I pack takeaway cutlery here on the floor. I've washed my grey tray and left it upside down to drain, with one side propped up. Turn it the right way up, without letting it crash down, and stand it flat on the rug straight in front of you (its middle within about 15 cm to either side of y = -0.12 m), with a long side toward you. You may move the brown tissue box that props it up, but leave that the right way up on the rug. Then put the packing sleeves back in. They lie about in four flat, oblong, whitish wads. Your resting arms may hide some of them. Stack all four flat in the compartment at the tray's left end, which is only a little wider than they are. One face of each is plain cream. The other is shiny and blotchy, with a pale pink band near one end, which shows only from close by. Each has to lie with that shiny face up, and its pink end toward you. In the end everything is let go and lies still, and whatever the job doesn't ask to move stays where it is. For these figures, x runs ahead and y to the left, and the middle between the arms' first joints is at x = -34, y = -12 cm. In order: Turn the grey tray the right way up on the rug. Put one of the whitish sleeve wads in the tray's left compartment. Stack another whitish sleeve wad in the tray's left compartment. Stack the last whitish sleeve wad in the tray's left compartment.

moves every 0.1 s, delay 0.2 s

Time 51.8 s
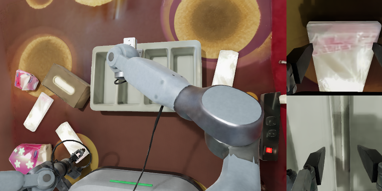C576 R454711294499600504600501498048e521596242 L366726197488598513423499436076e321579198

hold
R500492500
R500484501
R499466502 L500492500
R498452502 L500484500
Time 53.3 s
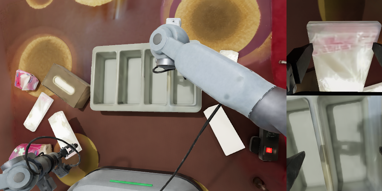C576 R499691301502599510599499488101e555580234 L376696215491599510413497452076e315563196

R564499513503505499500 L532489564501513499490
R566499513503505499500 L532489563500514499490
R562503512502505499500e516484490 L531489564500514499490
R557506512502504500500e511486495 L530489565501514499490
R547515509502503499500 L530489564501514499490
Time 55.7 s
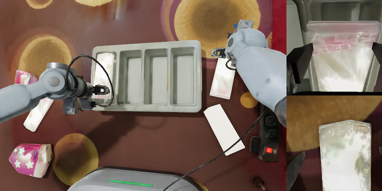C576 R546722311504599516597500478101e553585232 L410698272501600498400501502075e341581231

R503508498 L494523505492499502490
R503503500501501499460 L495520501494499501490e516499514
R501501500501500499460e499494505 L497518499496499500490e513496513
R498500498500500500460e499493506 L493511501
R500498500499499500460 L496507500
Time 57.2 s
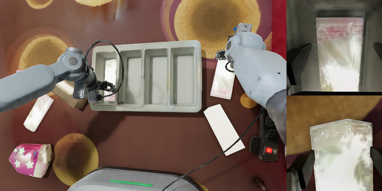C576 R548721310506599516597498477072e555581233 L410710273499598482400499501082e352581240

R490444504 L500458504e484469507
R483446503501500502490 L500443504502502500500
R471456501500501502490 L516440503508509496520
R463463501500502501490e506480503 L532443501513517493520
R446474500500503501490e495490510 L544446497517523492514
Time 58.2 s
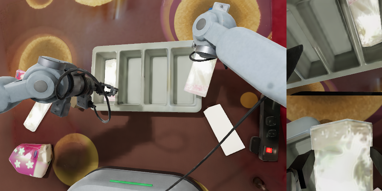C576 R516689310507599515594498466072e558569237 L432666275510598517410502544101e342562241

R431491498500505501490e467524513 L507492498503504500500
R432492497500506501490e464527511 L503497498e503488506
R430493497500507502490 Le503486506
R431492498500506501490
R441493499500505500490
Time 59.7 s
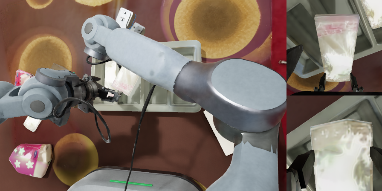C576 R457681310509599515586500450072e523582251 L436662274513597522414500551101e344555245

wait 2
L501509501
L503517503
L504532505501499500500
L505541507
L503540503
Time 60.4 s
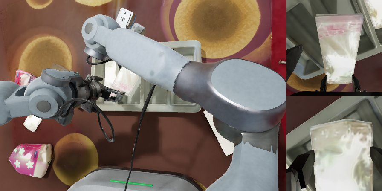C576 R457681310509599514586500449072e523582250 L439667276514596524414500551101e346558246

L501532505499498501500
L499520505
Re499495503 L498512504
Re499495503 L498506502501500500460
R501498503 L499503501501500500460
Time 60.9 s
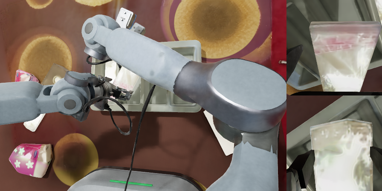C576 R457682309509599514586500449072e523582251 L440681278513596523413500550096e351565247

R500499502 L498502500500499500460
L498501500500499500460
L498501500500500500460
L498501500500500501460
R500500500500501500520
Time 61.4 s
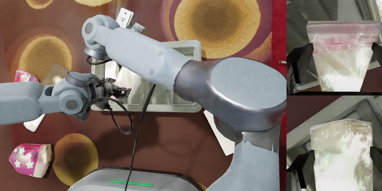C576 R457682310509599514586500449072e523581251 L440681278514596524413500550075e351565247

R500500500500501500520
R501500500500500499518
R500500499500500500507
hold
hold
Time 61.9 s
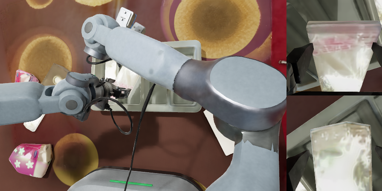C576 R457681310509599514586499449092e524580251 L440681277513596523413500550075e351565247

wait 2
R498487497
R498473495
R512476485501493501510 L491501498499495500490
R528488474501487501510 L481503497497491500490
R545504462501484500507 L461507492496481500490
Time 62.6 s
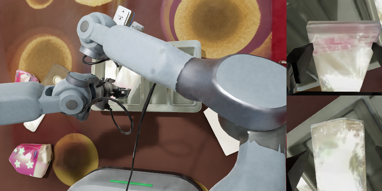C576 R461674306508598516589501454097e534578248 L437682277511597523411500546075e348565245

R546510457502481501500 L446509490495474501490
R549515452501480501500 L441513486494472501490
R549515451501480501500 L444513488496472501490
R549515452502481501500 L466519491498484501490
R550515452502481500500e550490448 L488524495499495500490
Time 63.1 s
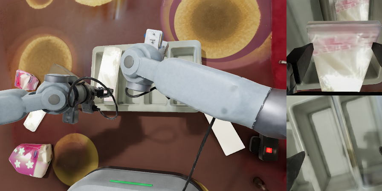C576 R483678289501598521598503482101e559572234 L412687274501598518400500505075e340566238

R550515451502481500500e545489444 L500516498
R549515451502483500500 L498506499
R550516451502483499500
R551516451502482499500
R549518453502483499500
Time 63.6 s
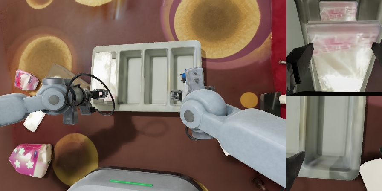C576 R512686265492595529598502520101e581563207 L409693272500598517400500501075e338568235

R547520456502485499500
R537527465502489499500
R533534473501493498500
R520541483500495499500
R514547490e493526509
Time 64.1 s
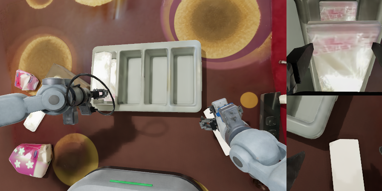C576 R528696250486594531591500541101e587558193 L409693272500598517400500501075e338568235

R507545495e490530510
R506542497
R504530499
R505519500
R504509500
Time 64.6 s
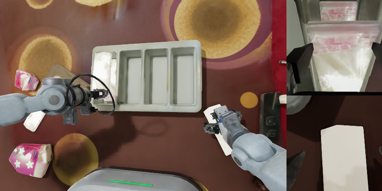C576 R531716247485594530590500543101e584567197 L409693272500598517400500501075e338568235

R502504499
R502501499
R502501499
hold
hold
hold
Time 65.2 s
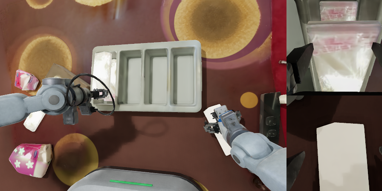C576 R532718247486594530590500543101e583570198 L409693272500598518400500501075e338569235

hold
R500505499501499500500 L500506500498500500490
R500511499 L500511501495500500490
R501516498 L499521502491500501490
R501517499500499500500 L498529505489500501490
R502513499 L497528505492500501490
R502509499 L494524505494500501490
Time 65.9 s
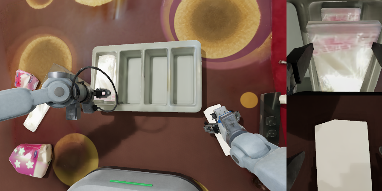C576 R532724247485594531590500544101e581573200 L411702272501600505400500502075e343572238

R501504501500500499460 L496520501496500500490
R499501501500500500460 L496518502498499501490
R499500500500500500460 L496514499
R500500500500500500460 L498509499
R500500500500500500460 L497505499499500500514
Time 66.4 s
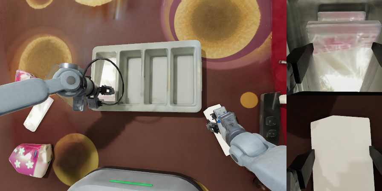C576 R532726247486594531590499544074e580575200 L410710273500600500400500502075e348576241

R500500500500500500460 L497503499499500500506
L497501499499500501505
L498501499
hold
hold
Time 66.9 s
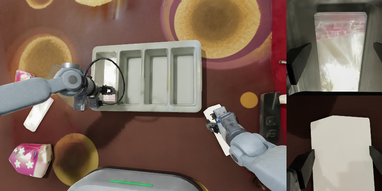C576 R532726247486594531590499544074e580574200 L410711273500600499400500502082e349577241

R500491498
R500482496
R498469491 L500492500
R496462486 L500483500
R495451490 L501465501
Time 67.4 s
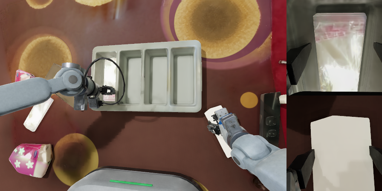C576 R533719244486594531590499544074e583569196 L409710273499600498400499502082e347575240

R494443498 L502451502
R485444509503502507490e511469470 L508444497503500493500e468477481
R476450513504504512490e508475473 L512444490504499487500e459478468
R467460514504507518490 L515449478506497479520
R459467518505509523490 L522450474508497473520
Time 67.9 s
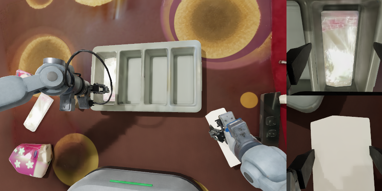C576 R529695243480592533591505541074e589555186 L410688271507600501400507500082e336566232

R456472520505510526490 L519453467507496472515
R456475520504510528490 L520453467506496472500
R457478520502508528490 L519454467505497473500
R458478520500507529490 L519454469506497472500
R458477522499507529490 L517455469505496472500
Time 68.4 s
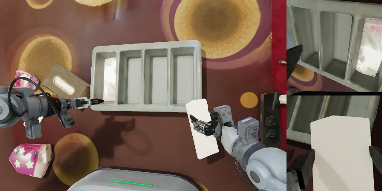C576 R503678254442568546581553525074e588557185 L421661256559579516420560498101e315553201

R458478522499506529490 L515457467504496473500
R457478521498504529490e489535511 L513463471503498477500
R458479520497502529490e486539510 L511469474502498480500
R458478521496501530490 L507479484502498486500
R458478521496500530490 L504490488501499492500
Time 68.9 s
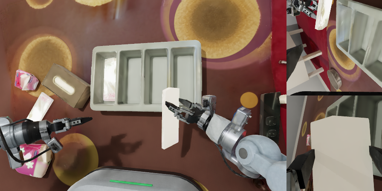C576 R480665264418529549542589517074e582572192 L428640243586545524453588500101e310546184

R458478522496498529490 L502495495501500497500
R458479521495496529490 L499500498
R458478523495495529490
R459479523494494528490e454548519
R463482521495493524490e453542516
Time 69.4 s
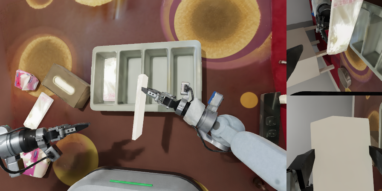C576 R459653273411489544492599509074e569591201 L429638241588541525458591500101e310545183

R469484520496493522490
R479490515498495514490
R487495511499497507490
R497497507500499503490
R498498503
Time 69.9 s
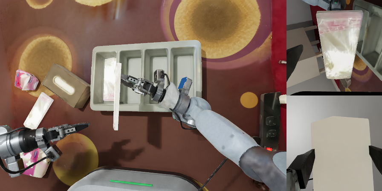C576 R444645281415462535459591500074e551607210 L429638241588541525457590501101e310545183

hold
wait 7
L507503501
L515506503
L528511505499500499500
L536516505498500498500
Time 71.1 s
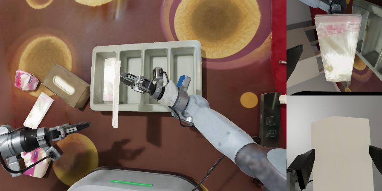C576 R444645281415461535459591500074e549608211 L432639242587542525457590501101e311547186

L531515504
L522513504
L513509504
L508505502
L502504502500500500460
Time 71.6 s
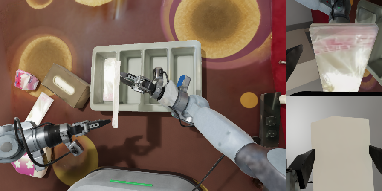C576 R444645281415461535459591500074e549608211 L446645244588540524459591500101e314556197

L501502501500500500460
L500501501500500500460
L500501500499500500460
L500501500499500500460
L500501500500500500460
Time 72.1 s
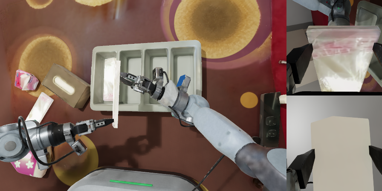C576 R444645281415461535459591500074e549608211 L446645244588540524458591500076e314558199

R500500500500500500519
R500500500500500500519
R500500500500500500517
R500501500500500500506
hold
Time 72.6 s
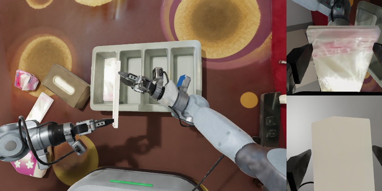C576 R444645281415461535459591500091e549607211 L446646244588540524458591500076e314558199

hold
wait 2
R509504497500500498500
R517506493500500496500
R534511487499500491500 L495505504500499505490
R544514482499500488500 L491511507500499509490
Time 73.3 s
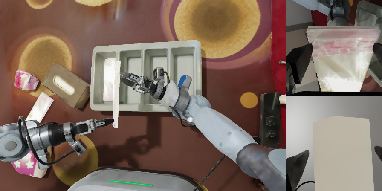C576 R448646281414463535461592501092e554604208 L446646245588540524458591500076e314557199

R556512483500500482510e549465473 L482518516500499517490
R558507486499500478510e552455470 L473527522500500524490
R555499492500501481507 L470529527501500527490
R544497491500499483500 L471530527501501528490
R527498494500499488500 L472529527500502528490e511515525
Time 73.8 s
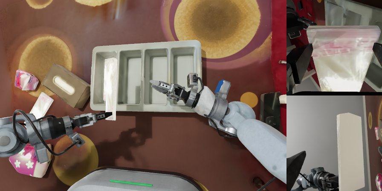C576 R478652273407497536496600500101e573588198 L432662253563573525425566498076e317558204

R518497496500499493500 L470531528499502528490e516519531
R505498496 L470533528498501528490
R501499498 L468534528497502529490
R498500498 L470534528497502527490
R498500498 L470536526497502526490
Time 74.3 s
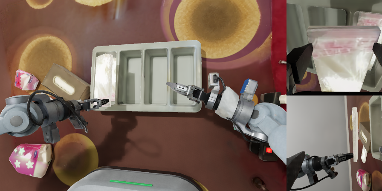C576 R485652272407506535506600500101e580578194 L417678265523595520403523500076e325565218

R498500498 L481532516498501516490
R498501498 L491528509499500506490
R499501499 L494517501e504511498
L497506499e500506496
hold
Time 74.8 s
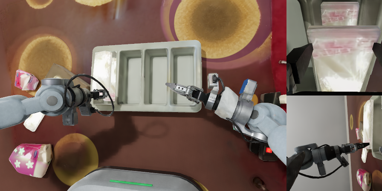C576 R484652272406506535506600500101e580578194 L410693271500599517400499501076e336572231

L499499502
L499499502
L499499502
hold
hold
hold
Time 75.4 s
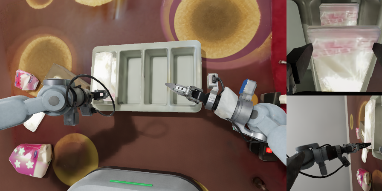C576 R484652272406506535506600499101e580578194 L410693272500599517400499501076e337574231

L499506500
L499512499498500500490
L499523496496500499490
L499530495494499499490
L497530495495499501490
L498526498497500501490
L499522498
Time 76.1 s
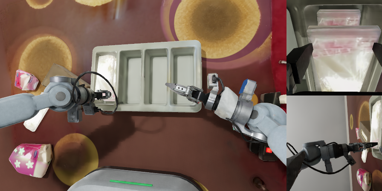C576 R484652272406506535506600499101e580578194 L409703271500599511400500500076e340577232

L498519499498500500490
L500513499
L500509499
L501505497499500500514
L501503497499500500507
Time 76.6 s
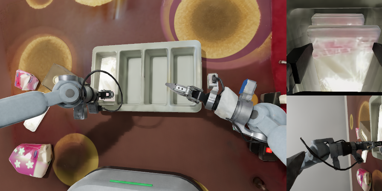C576 R484652272406506535506600499101e580578194 L409711271500600509400500501076e343581233

L501502497499500500505
L501502497
L501501497
L501501497
L501492498
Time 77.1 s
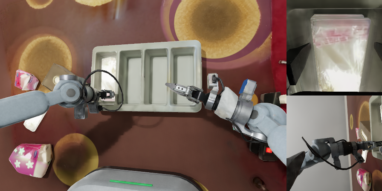C576 R484652272406506535506600499101e580578194 L409711271500600508400500500083e343580233

L501482498
L501461500
L501446502
L487456502501503499519e475479485
L471472500501506499519e472481477
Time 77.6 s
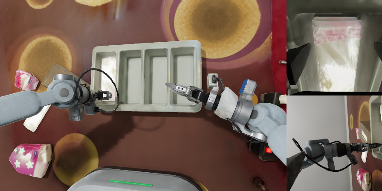C576 R484652272406506535506600499101e580578194 L407697270499600507400499501085e337575230

L449492495499507501514
L441502494499509500500
L433508493499509501500
L430509493498509502500
L433508494498509501500
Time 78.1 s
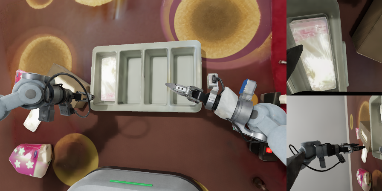C576 R484652272406506535506600499101e580578194 L383694267501600506401500516101e325566220

L431508495499508501500
L430509493499508502500
L431509493498508502500
L431508493498508501500e494485492
L429508495499508501500e496487495
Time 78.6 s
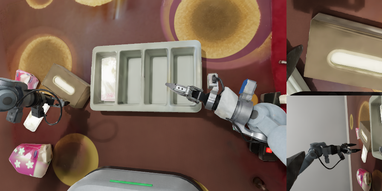C576 R484652272406506535506600499101e580578194 L351699264501600503406499534101e318558209

L427508494499508502500
L428508494499508502500
L434511495499507501500
L439515495499506501500
L460527496499504502500
